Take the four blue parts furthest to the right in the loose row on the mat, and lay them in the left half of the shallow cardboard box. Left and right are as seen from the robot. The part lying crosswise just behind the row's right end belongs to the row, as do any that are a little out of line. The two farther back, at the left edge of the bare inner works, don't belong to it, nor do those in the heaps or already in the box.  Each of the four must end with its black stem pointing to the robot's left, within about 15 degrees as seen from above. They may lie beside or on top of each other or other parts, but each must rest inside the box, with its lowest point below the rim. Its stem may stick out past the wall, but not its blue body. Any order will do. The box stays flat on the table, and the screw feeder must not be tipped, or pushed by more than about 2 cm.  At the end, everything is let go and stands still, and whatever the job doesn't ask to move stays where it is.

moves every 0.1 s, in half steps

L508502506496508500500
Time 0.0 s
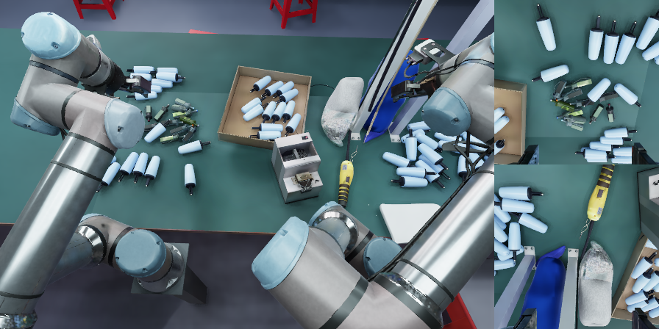C560 R609643380503588548400502503088 L422646388503589546400501505087

L519504511492516500500
L554520533478548505494
L587530556464576510494
L622562578451606518460
L645588593443626527460
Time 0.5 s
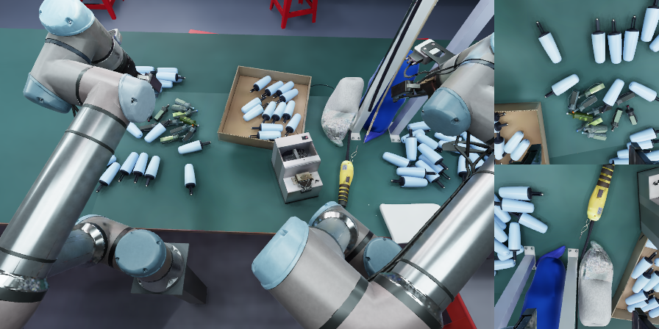C560 R609643380503588548400502503088 L431650394510595531405499532082

L657624602442640537460
L666654608444646545460
L653680600454638548460
L641698593462626548475
L603710567474592537484
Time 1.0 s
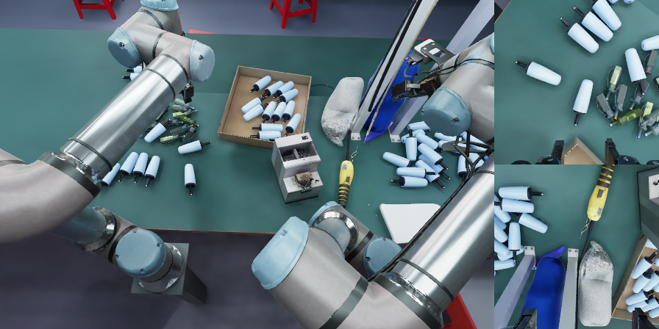C560 R609643380503588548400502503088 L454673409498600500450499587037

L570716545483564527487
L541720526491536514500
L521722511496520508500
L510716503498510504500
L504710500
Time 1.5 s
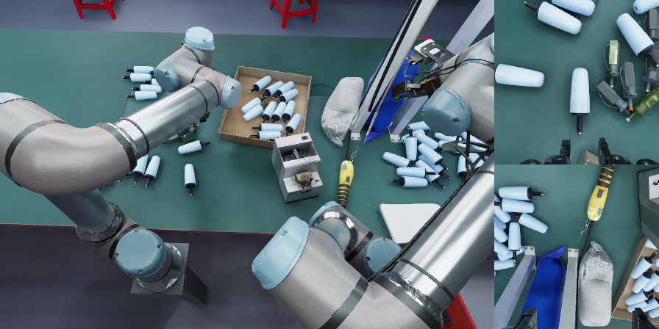C560 R609643380503588548400502503088 L461706414489599496469500595029

L500690498
L500670498
L500636498
L500608498
L500574500
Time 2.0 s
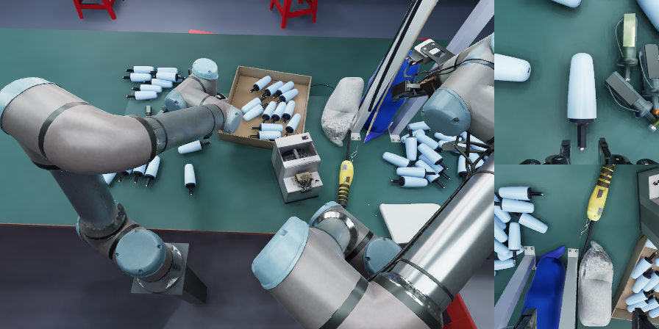C560 R609643380503588548400502503088 L461730414489599496470500595029

L500550500
L500528500
L500516500
L500508500
L500504500
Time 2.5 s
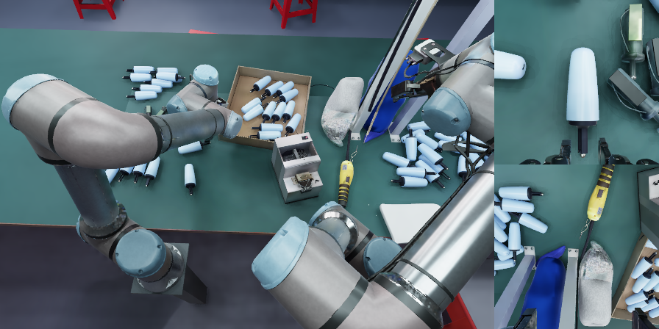C560 R609643380503588548400502503088 L461734414489599496470500595029

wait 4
L500510500
L498520500
L496534498
L494544498
L494548498500498498500
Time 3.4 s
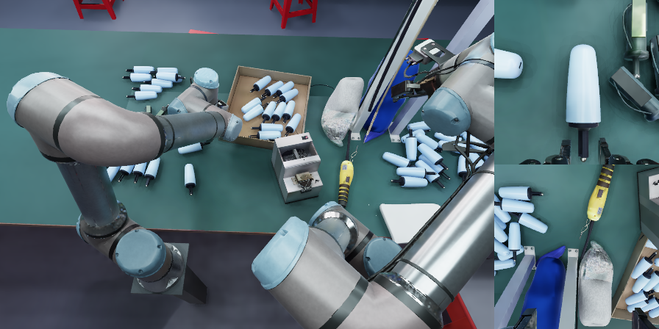C560 R609643380503588548400502503088 L461738414489599496470500595029

L494548498
L496542500
L498536500
L498526500
L498516500
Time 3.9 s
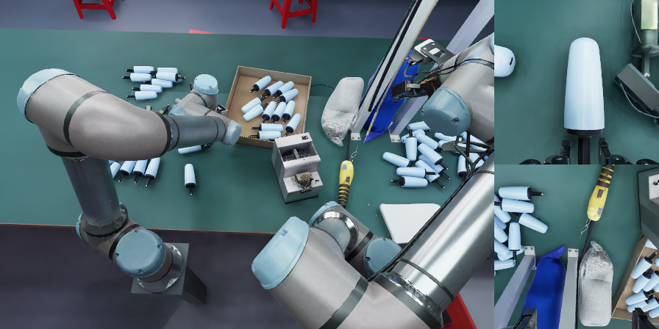C560 R609643380503588548400502503088 L460744413489599496470500595029

L498510500500500500471
L500506500500500500471
L500502500500500500471
hold
L500500500500500500483
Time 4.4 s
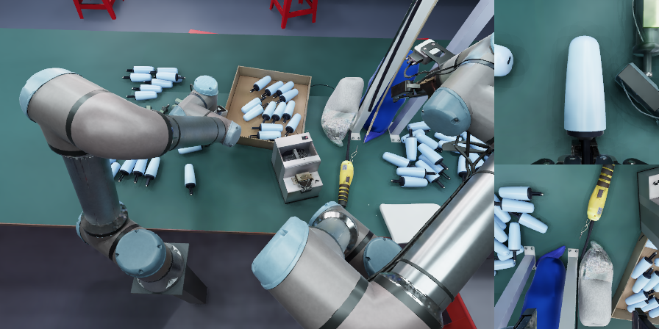C560 R609643380503588548400502503088 L460745413489599496470500595010

L500500500500500500490
L500500500500500500490
L500496500500500500490
L500492500
L500474500
L500456500
L500422502
L502394502
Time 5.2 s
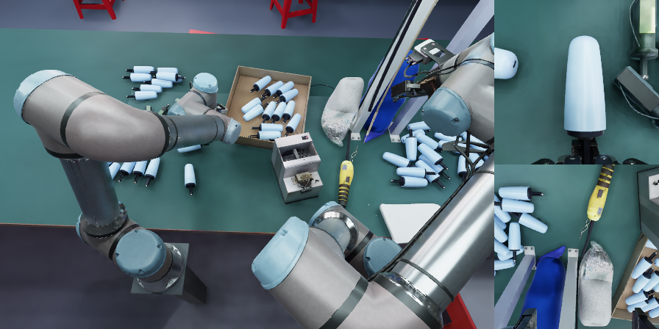C560 R609643380503588548400502503088 L460741413489599496470501595010

L502364504502490498490
L504344506502480498490
L510348509504454494490
L515360515506428492490
L523396521509394490490
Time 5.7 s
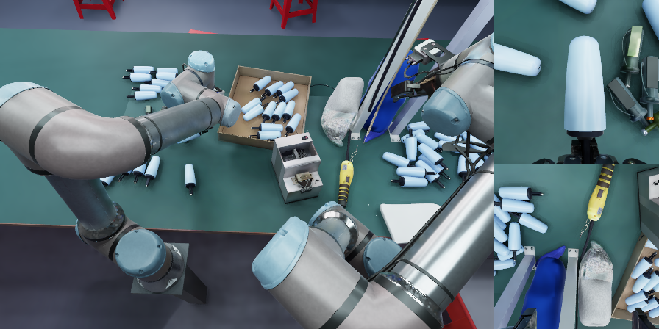C560 R609643380503588548400502503088 L461721414492600496454500589010

L527426527511366487490
L532454532515344487490
L536474536517328489490
L538484540522320491490
L538490542522314495490
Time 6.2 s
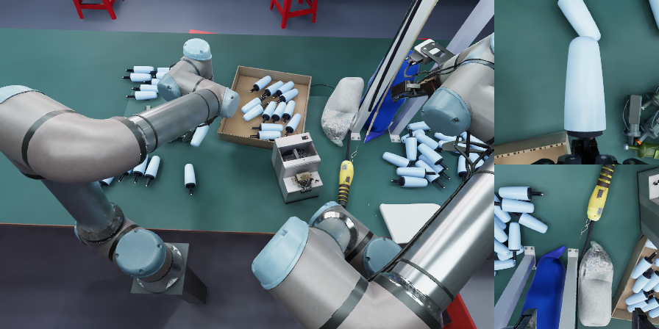C560 R609643380503588548400502503088 L465714419499600500405499531010

L540494542524308499490
L538498542524302503490
L538500544524296507490
L540500546525290511490
L540506544521290515490
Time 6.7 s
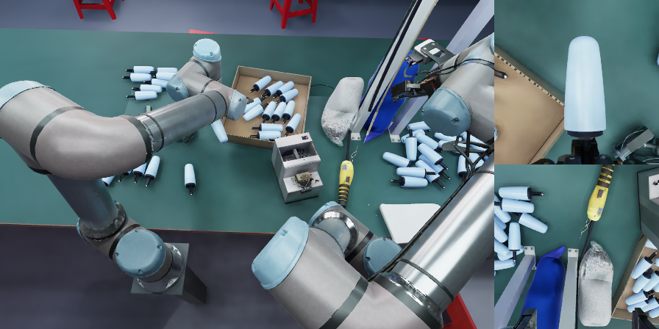C560 R609643380503588548400502503088 L470714424494600507413498450010

L540512542519292519490
L536516538515312519490
L534522534513332519490
L527520527509366516490
L521516519507400512490
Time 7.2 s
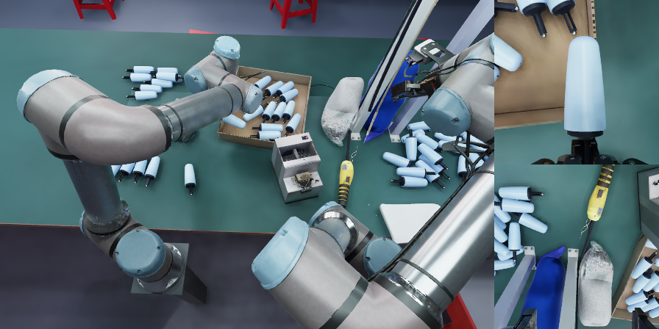C560 R609643380503588548400502503088 L474716429481598503475498403010

L513510513504438508490
L508506508504466504490
L504502504502484502490
L502500502502492502490
hold
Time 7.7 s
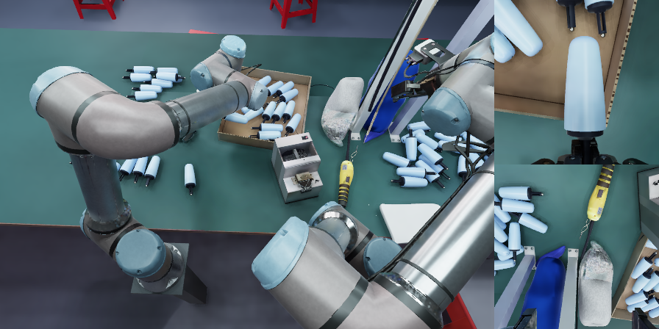C560 R609643380503588548400502503088 L475717430479598501496500400010

hold
hold
hold
hold
hold
L500512498
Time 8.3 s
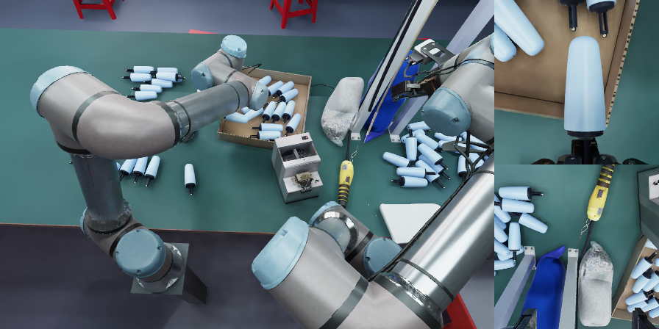C560 R609643380503588548400502503088 L475717430478598501496500400010

L498524498500502502490
L496540494500502506490
L492556490499502510490
L492564490499502510490
L492568490498502508490
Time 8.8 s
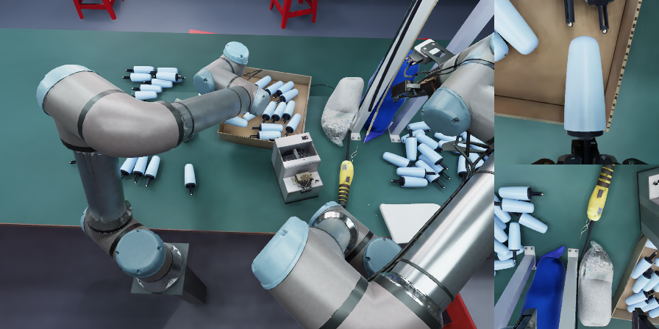C560 R609643380503588548400502503088 L475723429475597501495500400010

L494566492
L496560494
L498550496
L498540498
L498528498
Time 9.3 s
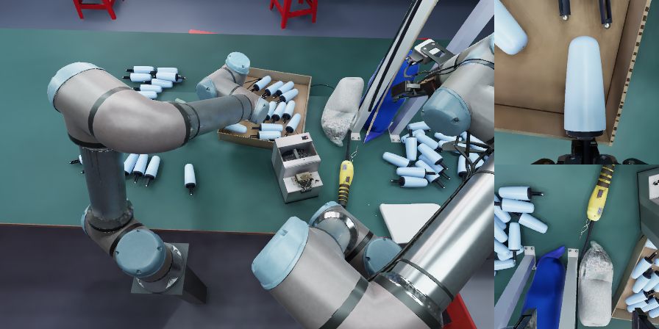C560 R609643380503588548400502503088 L474731428473596501495499400010

L498520498
L498512498500500500514
L498508498500500500508
L498506498500500500508
L498504498500500500508
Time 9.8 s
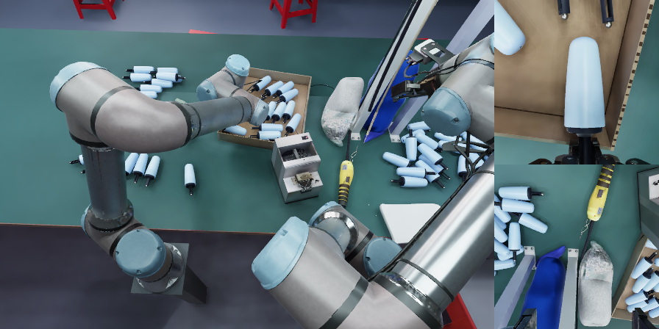C560 R609643380503588548400502503088 L474732428473596501495499400014

L498504498
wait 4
L500496502
L502492502
L500476502
L502460502
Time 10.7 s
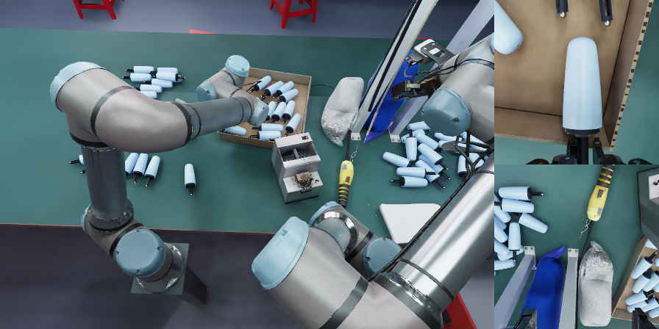C560 R609643380503588548400502503088 L474732428473596501494499400018

L502438502
L502422500
L491424482502512498500
L482428467502526498500
L460448426500558494511
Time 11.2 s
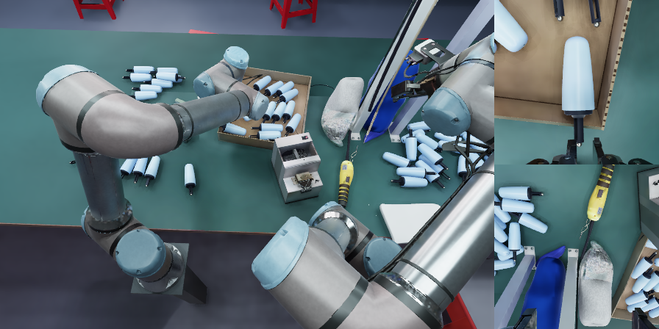C560 R609643380503588548400502503088 L473723426474596502490499400018

L440466387498584492511
L425486354495610488537
L413502332495626488537
L407528318493636486530
L402548311491640488527
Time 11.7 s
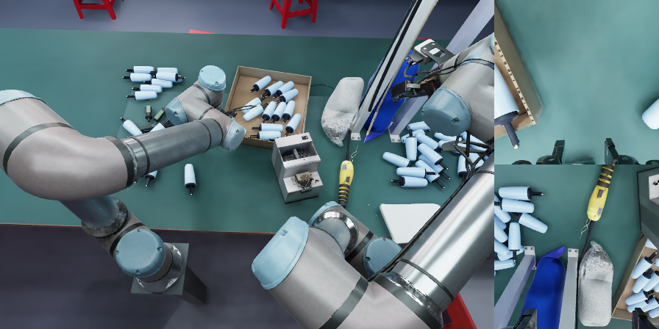C560 R609643380503588548400502503088 L462721405483598511439499421048

L405568315491638488514
L407582318490634491500
L424582352492608492500
L440578383494586496500
L462558424496556496500
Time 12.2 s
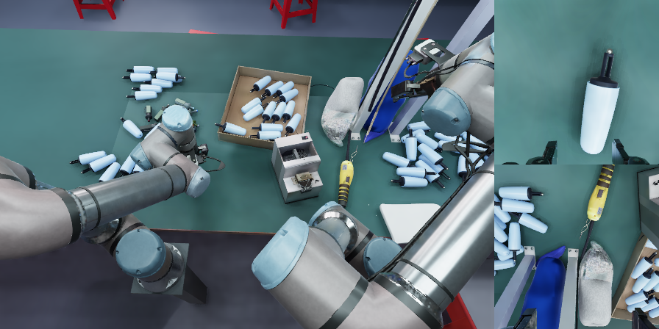C560 R609643380503588548400502503088 L449732381496599513404500472055

L478540455498534498500
L489524477498518498500
L495512488500508500500
L498506496
hold
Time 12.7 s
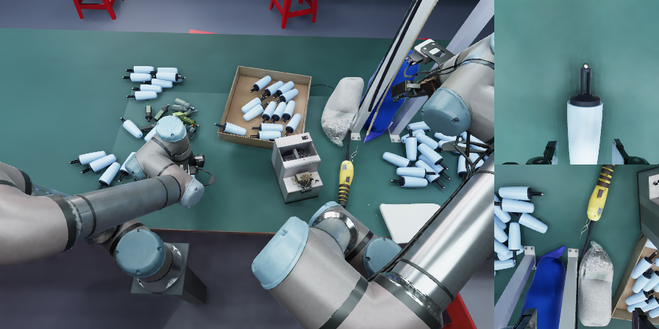C560 R609643380503588548400502503088 L447736377498599513402500482055

hold
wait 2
L500508500
L500516500
L500528498
L498538498
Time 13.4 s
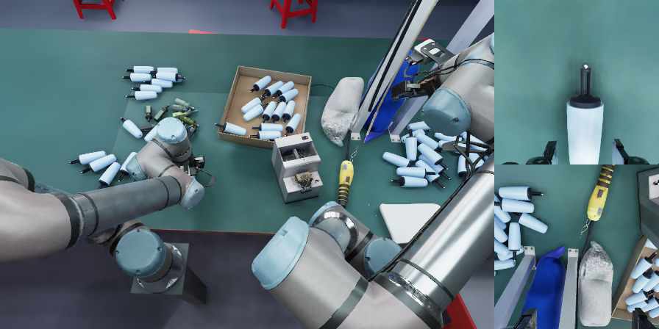C560 R609643380503588548400502503088 L447738377497599513402500483055

L498542496498500498500
L498544498
L498538498
L498532498
L500522498
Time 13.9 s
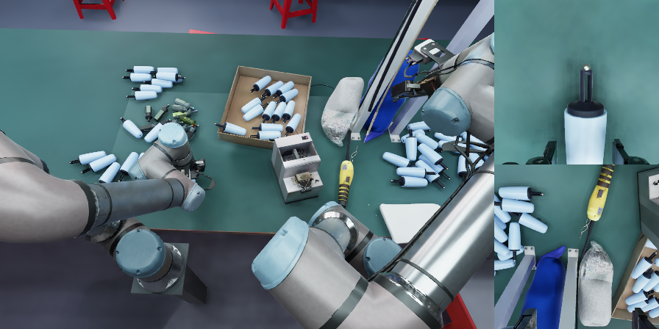C560 R609643380503588548400502503088 L446744376498599512402500483055

L500516498
L500510500500500500460
L500506500500500500460
L500502500500500500460
hold
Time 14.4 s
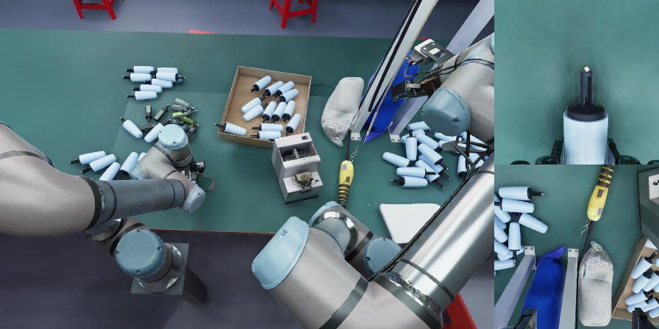C560 R609643380503588548400502503088 L446745376498599512402500483040

L500500500500500500460
L500500500500500500462
L500500500500500500462
L500496500500500500462
L500492500
L500476500
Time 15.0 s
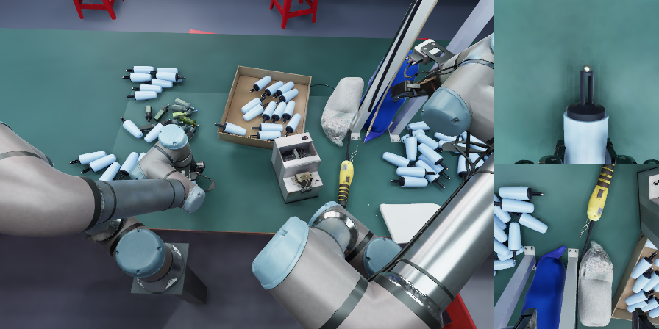C560 R609643380503588548400502503088 L446745376498599512402500483038

L500460500
L502430502
L502404502
L504382510500504500490
L509366518498506500490
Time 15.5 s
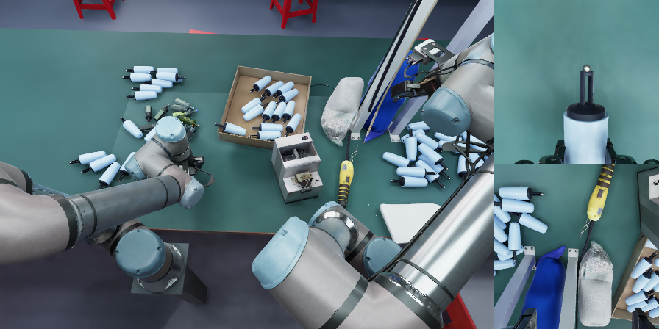C560 R609643380503588548400502503088 L447735376498599512401500483038

L520378543496518502490
L529392567494526504490
L550424610492544506490
L565450645488558509490
L583472684487574511490
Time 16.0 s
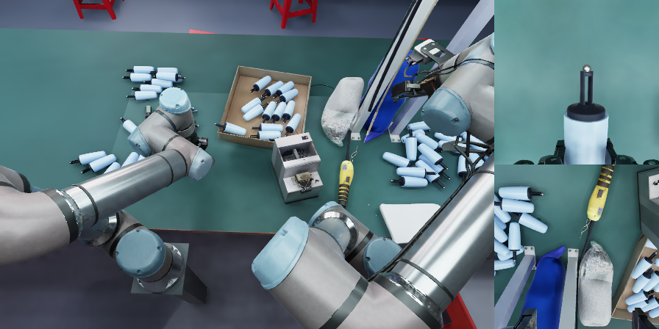C560 R609643380503588548400502503088 L452721388497600509400497500038

L597486711485586515490
L606496733485594517490
L610500745485600519490
L611502753487602521490
L613504757489604523490
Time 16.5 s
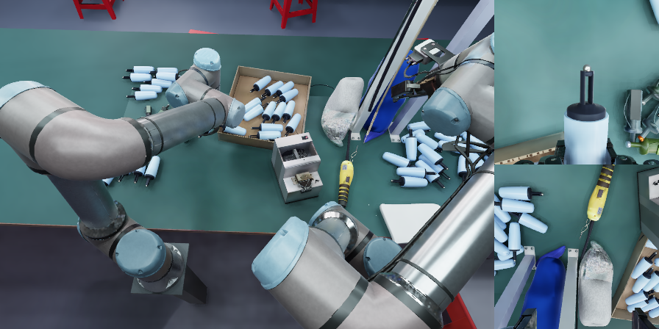C560 R609643380503588548400502503088 L468719423491600504412490547038

L613504757491606524490
L613502757495606526490
L613502757497606526490
L615502757501606526490
L615504753503606526490
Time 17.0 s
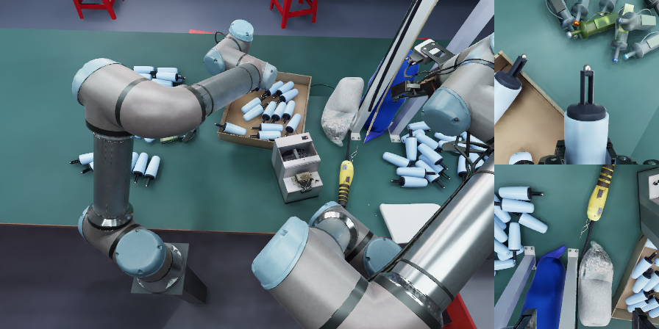C560 R609643380503588548400502503088 L485719461482598509452483586038

L613506749505604524490
L604512729507596522490
L595516710507588520490
L577520670507570516490
L561522635507556514490
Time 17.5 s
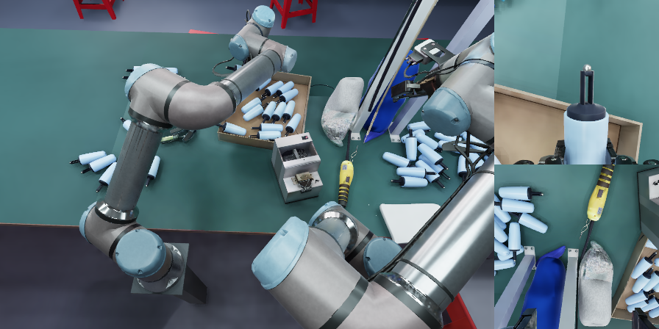C560 R609643380503588548400502503088 L500721495479595522500477597038

L541518594504540510490
L527514561504526506490
L516508535502516504490
L509504520502508502490
L505502512
